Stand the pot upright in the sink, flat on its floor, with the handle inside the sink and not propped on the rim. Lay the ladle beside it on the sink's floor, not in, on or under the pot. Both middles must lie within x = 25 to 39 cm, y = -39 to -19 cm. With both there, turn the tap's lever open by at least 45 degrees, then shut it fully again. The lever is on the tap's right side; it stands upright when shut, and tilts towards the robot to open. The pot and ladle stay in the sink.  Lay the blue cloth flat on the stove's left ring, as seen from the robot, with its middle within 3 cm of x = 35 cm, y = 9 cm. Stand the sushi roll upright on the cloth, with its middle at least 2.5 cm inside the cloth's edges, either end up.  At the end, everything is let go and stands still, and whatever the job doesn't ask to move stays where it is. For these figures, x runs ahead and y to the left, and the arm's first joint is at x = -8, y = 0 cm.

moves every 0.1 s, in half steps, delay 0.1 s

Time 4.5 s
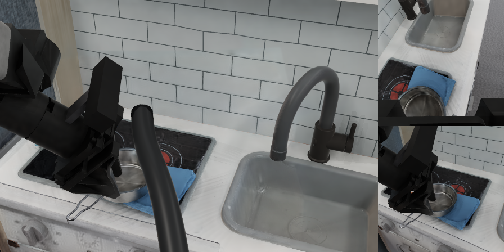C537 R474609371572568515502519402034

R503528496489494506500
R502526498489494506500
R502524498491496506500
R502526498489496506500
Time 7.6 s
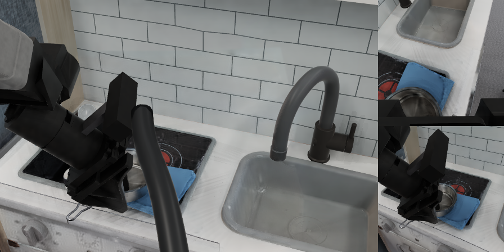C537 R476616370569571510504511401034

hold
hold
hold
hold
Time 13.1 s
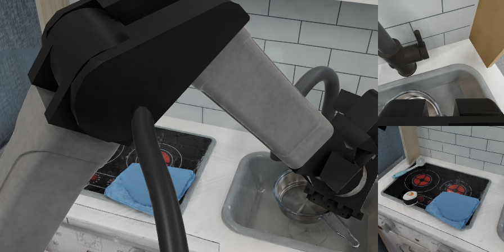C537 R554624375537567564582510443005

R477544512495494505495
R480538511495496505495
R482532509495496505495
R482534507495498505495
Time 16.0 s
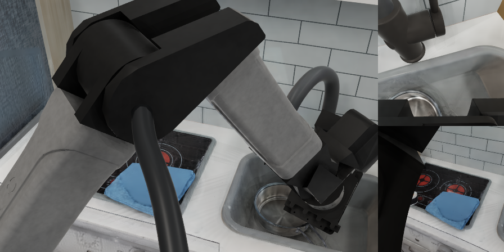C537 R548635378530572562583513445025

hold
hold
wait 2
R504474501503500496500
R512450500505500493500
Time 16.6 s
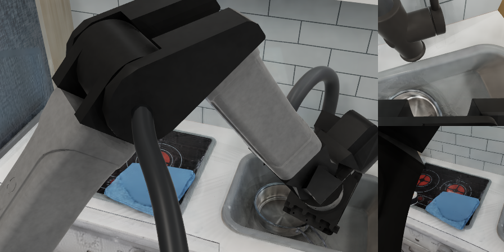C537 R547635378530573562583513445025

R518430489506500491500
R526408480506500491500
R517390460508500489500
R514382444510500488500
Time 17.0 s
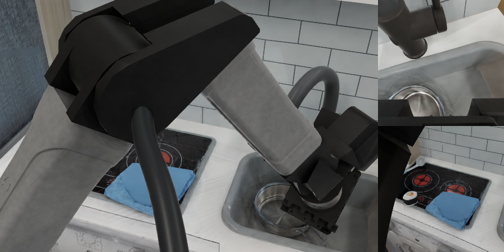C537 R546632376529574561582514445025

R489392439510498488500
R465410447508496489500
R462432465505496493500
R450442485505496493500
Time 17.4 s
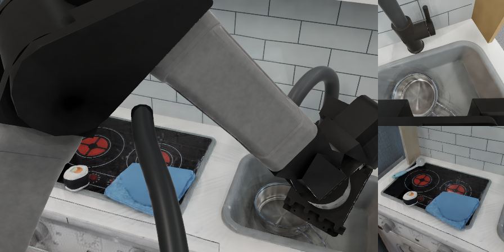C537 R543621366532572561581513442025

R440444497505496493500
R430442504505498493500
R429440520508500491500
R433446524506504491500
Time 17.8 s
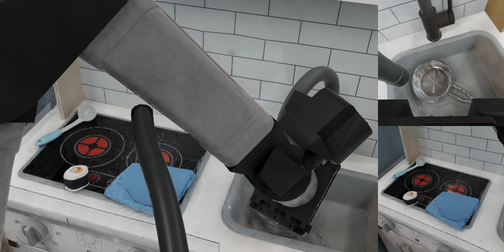C537 R530616365530572563582514445025

R429452524505506495500
R450462516503506494500
R454464516505508495500
R449466521505510495500
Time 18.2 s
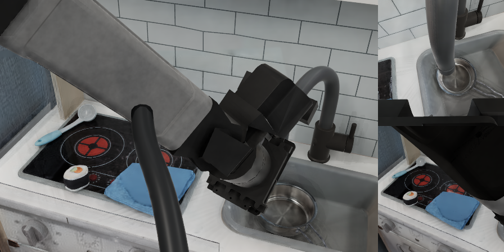C537 R518613368530571563583514445025

R432466526503510496500
R451468522505508495500
R455468522505510495500
R451472522505512495500
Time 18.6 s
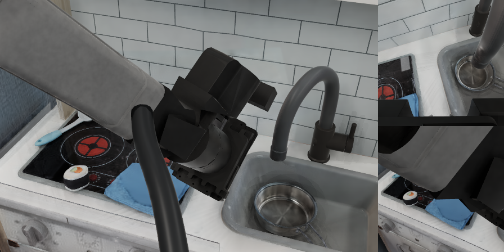C537 R507612373530571563582514445025

R436472529505512497500
R453472522505510497500
R457472523507514497500
R451474524505514497500
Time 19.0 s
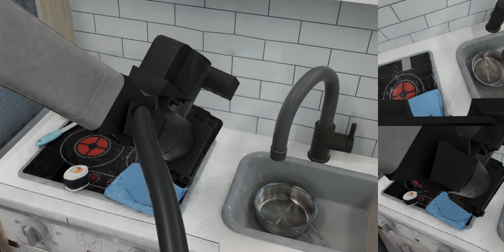C537 R496611377530572563582513445025

R436476529507512497500
R455474522507512497500
R458476521507514497500
R451474526507514497500
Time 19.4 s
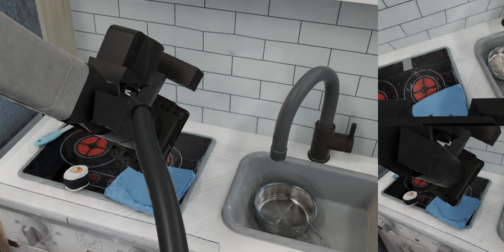C537 R485611382531572562582513444025

R436474531507512497500
R455476522507514497500
R459474523509516497500
R453474526508516499500
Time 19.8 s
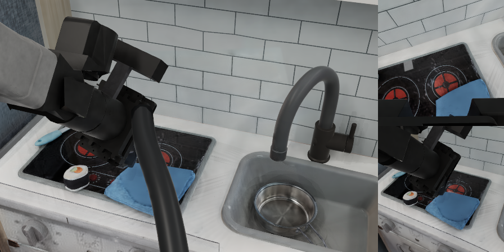C537 R474611386533572562581513443025

R437474535508514499500
R458472533508514499500
R460468542510514500500
R455468549510514500500
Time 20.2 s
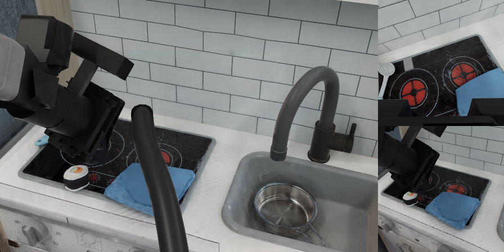C537 R463611388534572560580512441025

R437468556510512500500
R455468549510512500500
R456468551512514500500
R454470551512514500500
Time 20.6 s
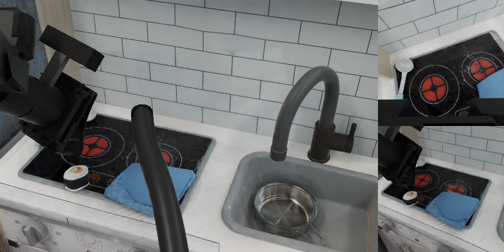C537 R453611393535572560579512439025

R444472553512512500500
R450472550512512502500
R475472540510512502500
R483474540510510502500
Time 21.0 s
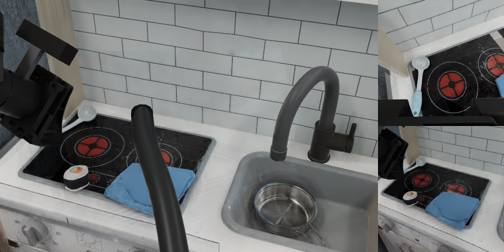C537 R443611398537571559577513437025

R483478540510508502500
R478480541510506502500
R479480537508504501500
R483478536508504501500
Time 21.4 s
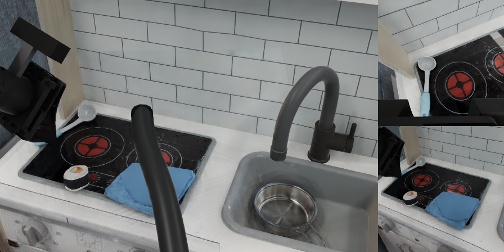C537 R441611401538571559576513436025

R486478534508504501500
R486478534508504501500
R486480532508504501500
R486478530508504501500
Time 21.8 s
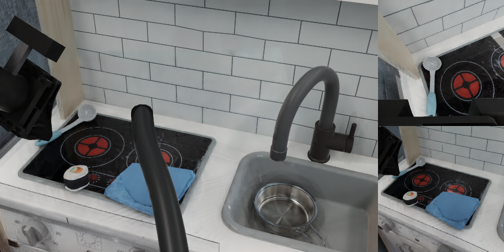C537 R439612403539571559575513435025

R491478527506504501500
R493476525506504501500
R496476524508502501500
R496476522508502501500
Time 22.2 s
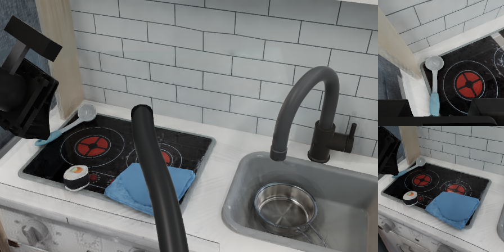C537 R438612404539571559574513434025

R496476522508502501500
R496476522508502501500
R497480518506500501500
R498486512
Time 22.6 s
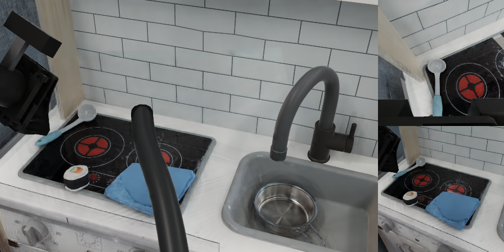C537 R437610406539569561574515434025

R499494504
hold
hold
hold
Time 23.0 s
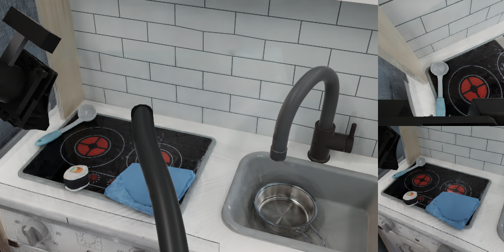C537 R437609407539569561574516435025

R509506516501500496509
R517516531501502492509
R524526539502502490505
R529534534500500490500
R532530526497500491500
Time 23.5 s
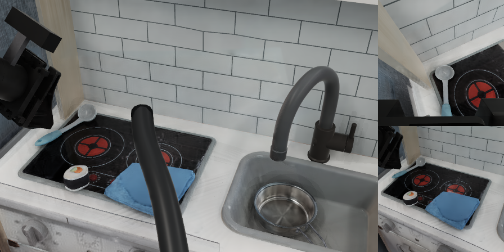C537 R438612412541567562574516435034

R529522519497500491500
R522518516499500494500
R518516513
R519518509
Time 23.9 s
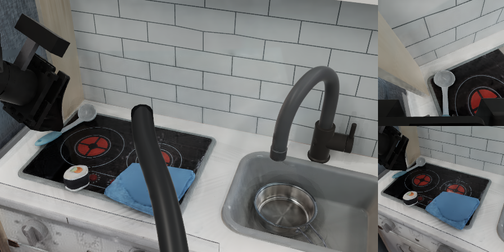C537 R440615415542566562574514435034

R519520507
R519520509
R517520509
R515518509
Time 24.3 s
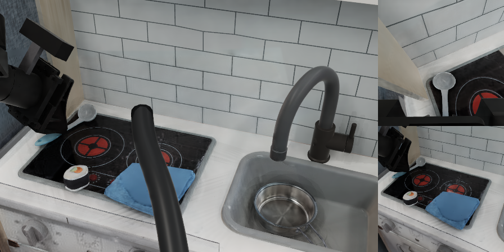C537 R441618416543566562574514434034

R513512506
R509508504
R510508502
R510508502
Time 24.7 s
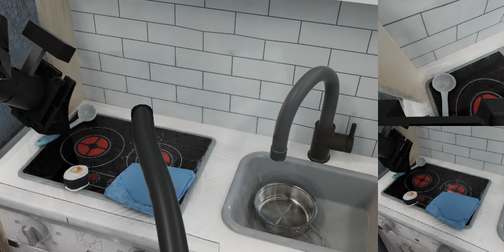C537 R442619417543566562574514434034

R510508502
R510506502
R508508499
R507508497
R505508497
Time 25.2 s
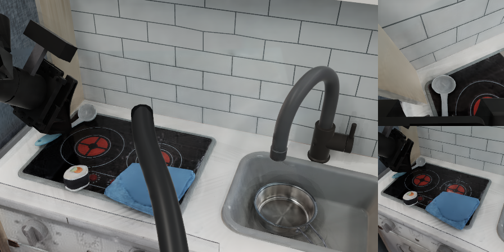C537 R442619417543565562574513434034

R503506496
R503506496
R503506496
R503506496498500500466
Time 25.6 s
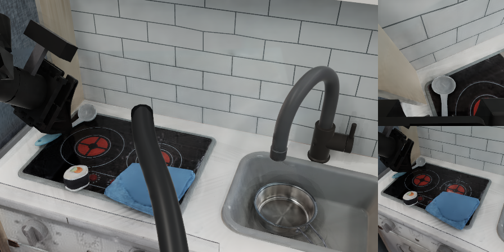C537 R442619417543565562575513435034

R501506496498500502466
R496504497500500502481
R494504499500498502492
R494504497500498502492
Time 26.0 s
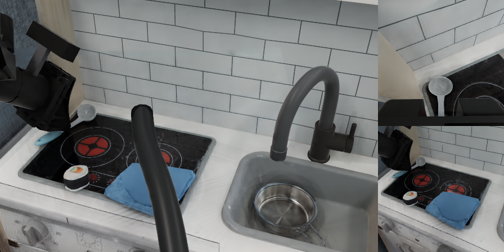C537 R444619417544565562574512434008

R494504497500498502492
R494504497
R494504497
R494504497
R494504497
R495504495
R497504495
R497504495
R499504496
R499502496
R499504496
R501502496
R501504496
R500480502506502501492
R499458506512502502492
R506440501512500502492
R513424496514500502492
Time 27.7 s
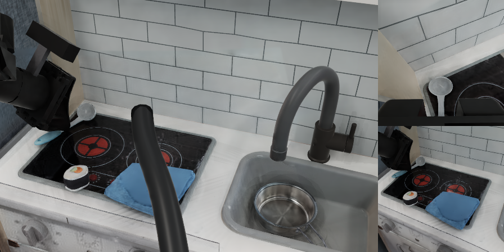C537 R443619417543565562575513435008

R530420479512498502492
R551424462509498497492
R561438454503498494492
R562450450501496494492
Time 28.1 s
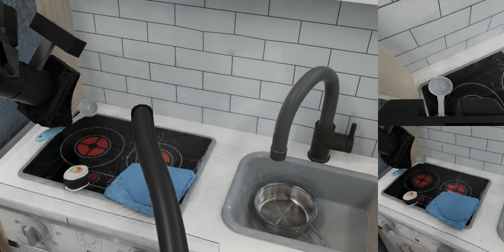C537 R449612411541565564575516435008

R560458448499492494492
R563460444499492492492
R545462465503492492492
R544462467503492492492
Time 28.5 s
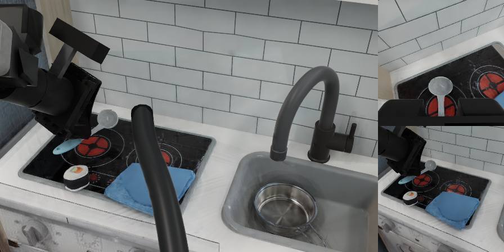C537 R457612402541567561575513436008

R549464462503492492492
R564464448501492492492
R549464466503494492492
R546466468503492492492
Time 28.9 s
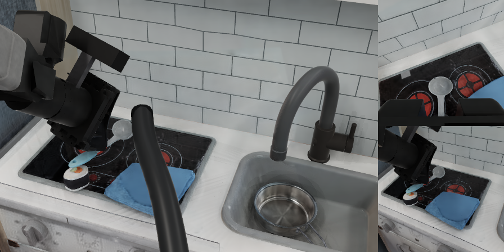C537 R465611394540569560577511437008

R551470462501490492492
R562472450500490490492
R549470466502492490492
R546470468502490490492
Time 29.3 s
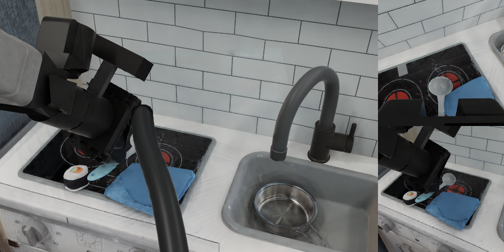C537 R474611386540570559578509438008

R553472463500488490492
R568474451500490490492
R549474466500490490492
R547478466498488489492
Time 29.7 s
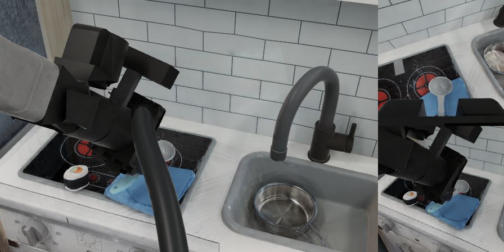C537 R483610379540570559579507438008

R553478463498488489492
R568480451498488489492
R551478466498490489492
R548478470498488489492
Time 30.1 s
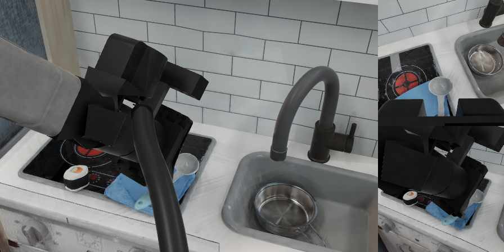C537 R493611371539572557580504440008

R556476469498486487492
R576476461498488487492
R559474476498490487492
R562474485496488487492
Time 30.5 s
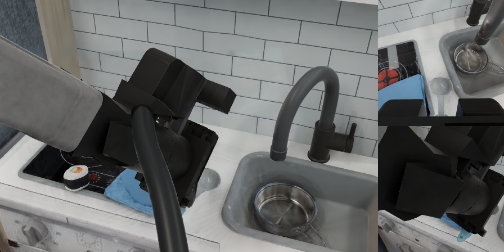C537 R501612363538573556581502442008

R575468489499488486492
R597466483497488483492
R577466489499490484492
R578466494499488484492
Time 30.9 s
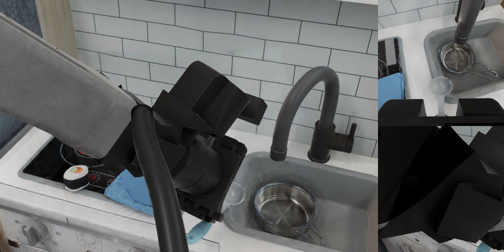C537 R510612359537574555583500444008

R585466493497488485492
R604466488495490483492
R582466494497492483492
R584466499497490483492
